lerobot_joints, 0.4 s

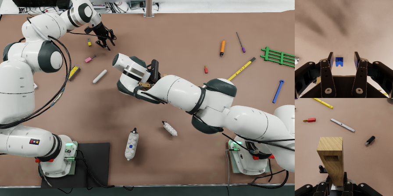R joints 78 69 -35 -55 9 78 145, 374 -67 66, -5 -72 -70, -100 8 -1, 25. L joints -9 58 -6 -65 -22 108 -54, 658 270 51, -32 -39 -86, 77 -64 0, 46. Camera -85 30 1055, 34 0 -94, -1 -100 0
{"right_j1.pos": 77.9, "right_j2.pos": 68.7, "right_j3.pos": -35.2, "right_j4.pos": -54.9, "right_j5.pos": 8.6, "right_j6.pos": 78.2, "right_j7.pos": 145.3, "right_grip.pos": 28, "left_j1.pos": -8.8, "left_j2.pos": 58.0, "left_j3.pos": -6.5, "left_j4.pos": -65.2, "left_j5.pos": -21.7, "left_j6.pos": 107.6, "left_j7.pos": -53.7, "left_grip.pos": 52}

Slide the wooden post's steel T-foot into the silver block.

{"right_j1.pos": 77.9, "right_j2.pos": 68.4, "right_j3.pos": -35.2, "right_j4.pos": -55.3, "right_j5.pos": 9.1, "right_j6.pos": 78.3, "right_j7.pos": 145.8, "right_grip.pos": 46, "left_j1.pos": -8.8, "left_j2.pos": 58.0, "left_j3.pos": -6.5, "left_j4.pos": -65.1, "left_j5.pos": -21.7, "left_j6.pos": 107.6, "left_j7.pos": -53.7, "left_grip.pos": 52}
